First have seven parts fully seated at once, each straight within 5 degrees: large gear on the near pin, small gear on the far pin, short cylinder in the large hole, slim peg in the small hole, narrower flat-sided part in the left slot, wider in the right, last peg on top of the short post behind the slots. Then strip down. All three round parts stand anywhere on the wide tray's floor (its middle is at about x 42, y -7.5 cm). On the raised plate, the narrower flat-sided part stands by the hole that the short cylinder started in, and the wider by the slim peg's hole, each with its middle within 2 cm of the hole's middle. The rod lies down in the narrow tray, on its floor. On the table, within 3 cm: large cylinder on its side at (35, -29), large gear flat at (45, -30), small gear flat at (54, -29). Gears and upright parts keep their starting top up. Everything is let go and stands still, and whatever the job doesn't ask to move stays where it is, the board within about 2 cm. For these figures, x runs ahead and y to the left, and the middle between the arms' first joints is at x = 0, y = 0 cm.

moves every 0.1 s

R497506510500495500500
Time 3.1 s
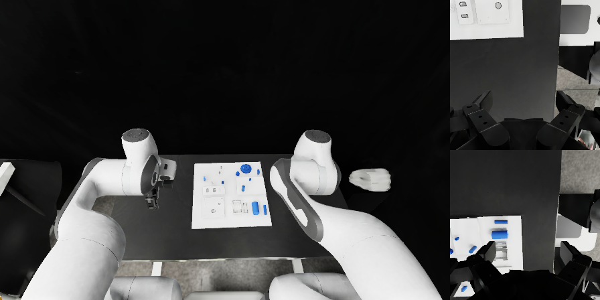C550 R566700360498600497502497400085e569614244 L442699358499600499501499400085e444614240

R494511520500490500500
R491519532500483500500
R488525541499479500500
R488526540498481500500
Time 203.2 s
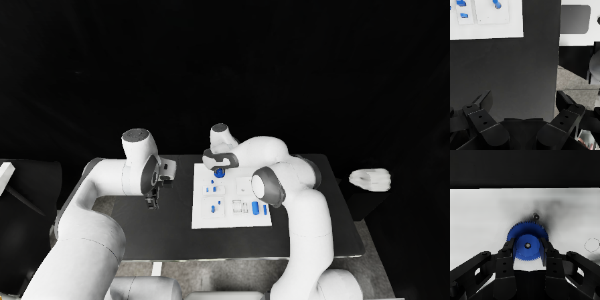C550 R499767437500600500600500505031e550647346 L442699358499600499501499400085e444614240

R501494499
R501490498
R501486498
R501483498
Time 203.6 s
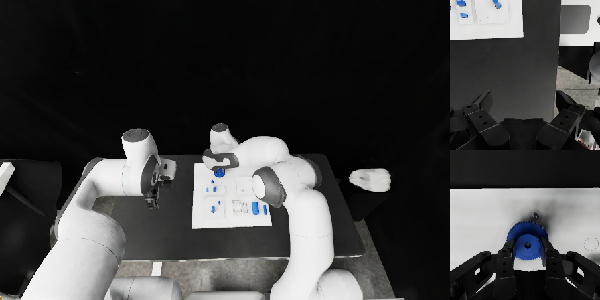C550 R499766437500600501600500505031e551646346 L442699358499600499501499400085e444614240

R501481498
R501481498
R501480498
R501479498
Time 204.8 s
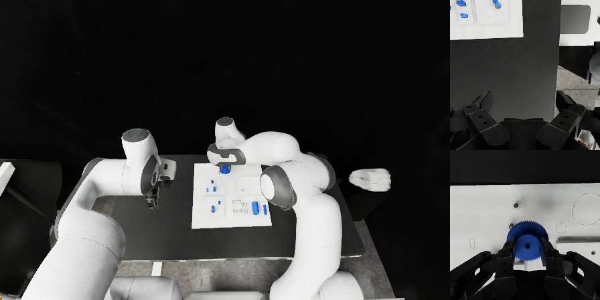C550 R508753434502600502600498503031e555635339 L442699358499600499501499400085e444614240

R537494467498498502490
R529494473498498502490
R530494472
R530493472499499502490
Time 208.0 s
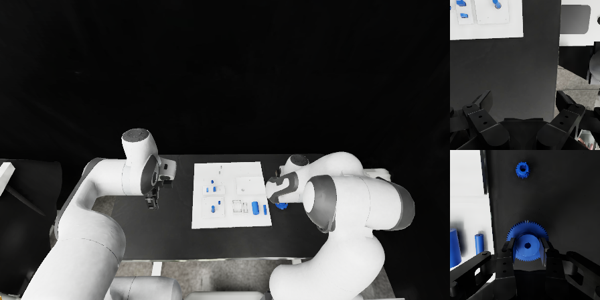C550 R577761388501600500600499504031e574614311 L442699358499600499501499400085e444614240

R502520509
R501515510
R501513511
R501512511
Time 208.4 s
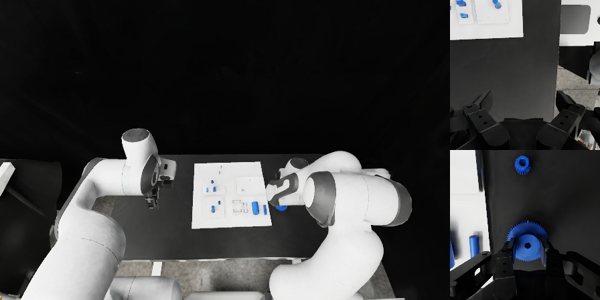C550 R578765388501600500600499504031e576615314 L442699358499600499501499400085e444614240

R501512512
R501512512
R500511512
R500510512
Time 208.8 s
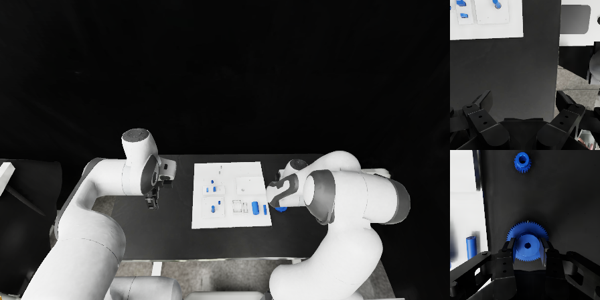C550 R578767388501600500600499505031e576616315 L442699358499600499501499400085e444614240

R500508513
R501506513
R501505513
R501504513
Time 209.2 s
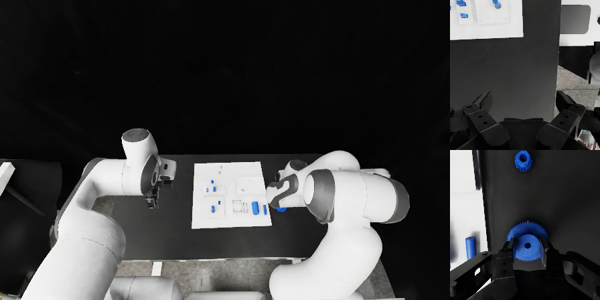C550 R578768388501600500600499505031e576616316 L442699358499600499501499400085e444614240

R501504513
R501504512
R501504508
R501503504
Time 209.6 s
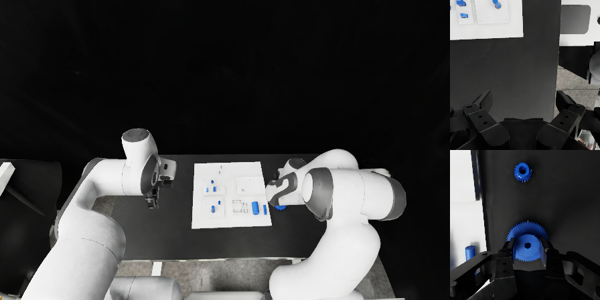C550 R578768391501600501600499505031e576617318 L442699358499600499501499400085e444614240

hold
R500502497
R500502496
R500502496
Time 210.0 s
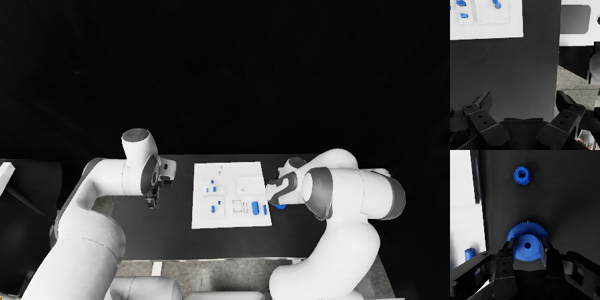C550 R578768392501600501600499505031e576618319 L442699358499600499501499400085e444614240

R500500496499500500514
R500499496499500500510
R500498496499500500510
R500497497499500500505
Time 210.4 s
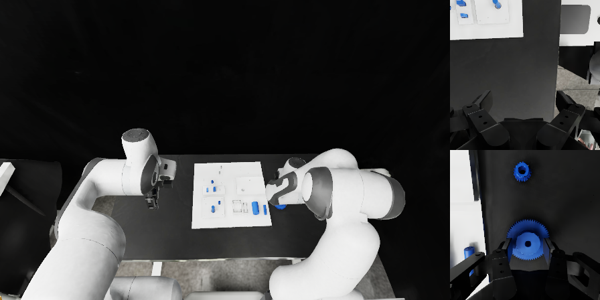C550 R578769391501600499600499505042e577618319 L442699358499600499501499400085e444614240

R500493499
R500489500
R500485500
R500480500
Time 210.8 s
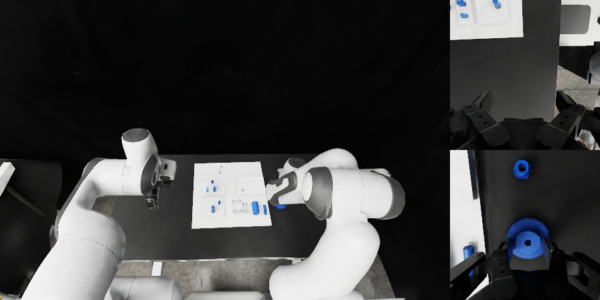C550 R578769390501600498600499505042e576618319 L442699358499600499501499400085e444614240

R500473500
R499466499
R490459497
R481454495
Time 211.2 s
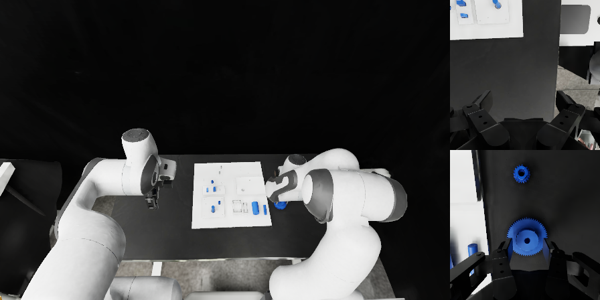C550 R577764391502600498600498504042e575616316 L442699358499600499501499400085e444614240

R468461491
R458470487
R451479483
R448486481
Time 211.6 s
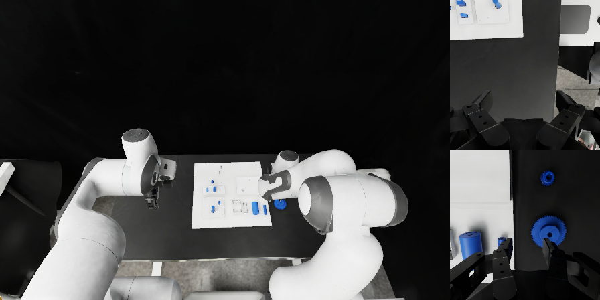C550 R566759390502600498600498506042e571613311 L442699358499600499501499400085e444614240

R450488481
R456488483
R467487485503501501500
R474489487503501501500
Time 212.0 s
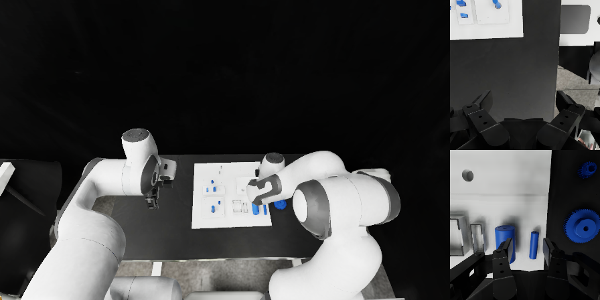C550 R553759387502600497600499506042e568613310 L442699358499600499501499400085e444614240

R480490488503501501500
R483491490503502501500
R485491491503501501500
R487492492503501501500
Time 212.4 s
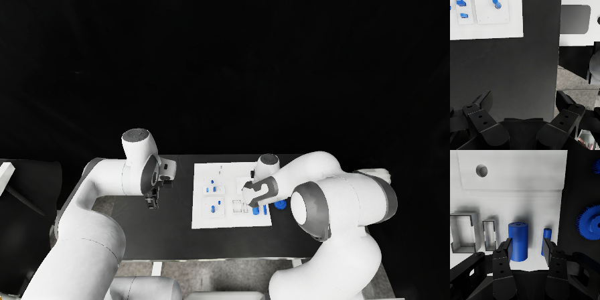C550 R548759386502600497600499506042e567613310 L442699358499600499501499400085e444614240

R488492493503501501500
R491495493503501501500
R493498494503501501500
R494501494504501501500
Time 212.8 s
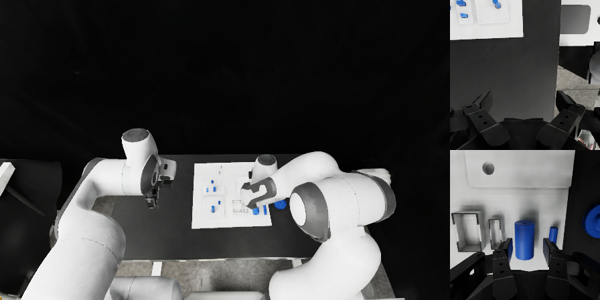C550 R546760384501600497600499505042e566613310 L442699358499600499501499400085e444614240

R496500495504501501500
R497499496503500501500
R498498497503500501500
R498497498503500501500
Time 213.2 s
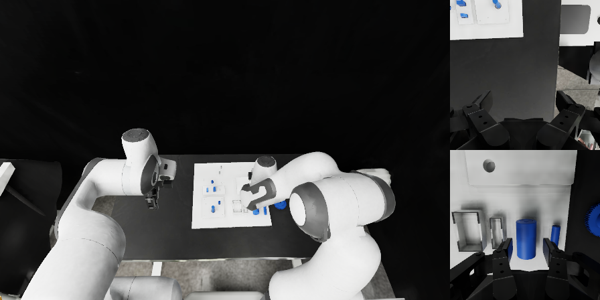C550 R545760384501600497600499505042e566613310 L442699358499600499501499400085e444614240

R498497499503500501500
R498497499503500501500
R499497498
R499497497
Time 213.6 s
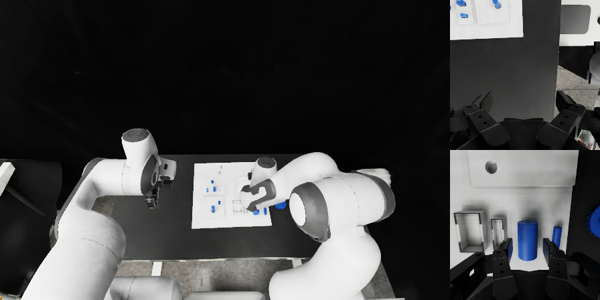C550 R544761384500600499600500505042e566613310 L442699358499600499501499400085e444614240

R500496497
R501496498
R502495499
R503495500
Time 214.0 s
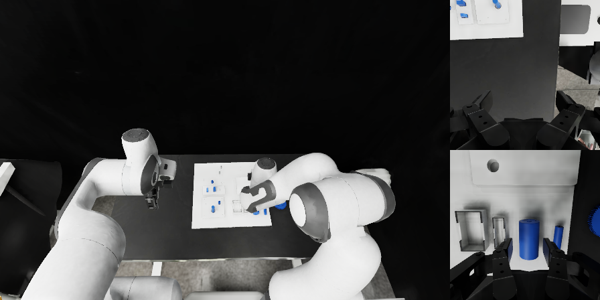C550 R544761384500600500600500505042e566613309 L442699358499600499501499400085e444614240

R502496499
R502497499
hold
hold
